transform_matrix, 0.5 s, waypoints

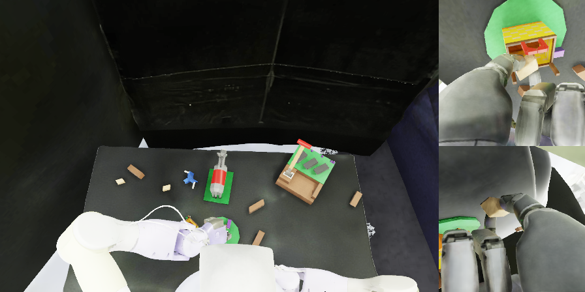R 202 -41 36, -14 49 -86, -94 -34 -4, 15, tips -37 -92 191, -36 -114 192, -18 -81 94, 4 -77 91, 19 -89 78. L 331 28 90, 29 2 -96, 38 -92 9, 14, tips -39 90 191, -39 113 192, -19 77 97, 5 76 97, 19 85 80. Camera 75 38 1285, 47 -2 -88, -2 -100 1
right matrix: 0.313 -0.939 -0.141 0.202 -0.801 -0.341 0.493 -0.041 -0.511 -0.041 -0.859 0.036; gripper: 0.015; thumb: -0.037 -0.092 0.191; index: -0.036 -0.114 0.192; middle: -0.018 -0.081 0.094; ring: 0.004 -0.077 0.091; little: 0.019 -0.089 0.078
left matrix: 0.878 0.379 0.292 0.331 0.390 -0.920 0.023 0.028 0.277 0.094 -0.956 0.090; gripper: 0.014; thumb: -0.039 0.090 0.191; index: -0.039 0.113 0.192; middle: -0.019 0.077 0.097; ring: 0.005 0.076 0.097; little: 0.019 0.085 0.080

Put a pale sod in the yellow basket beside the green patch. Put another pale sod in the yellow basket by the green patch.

right matrix: 0.313 -0.939 -0.141 0.201 -0.801 -0.341 0.492 -0.041 -0.510 -0.041 -0.859 0.036; gripper: 0.000
left matrix: 0.878 0.379 0.293 0.332 0.390 -0.920 0.021 0.028 0.278 0.095 -0.956 0.082; gripper: 0.000
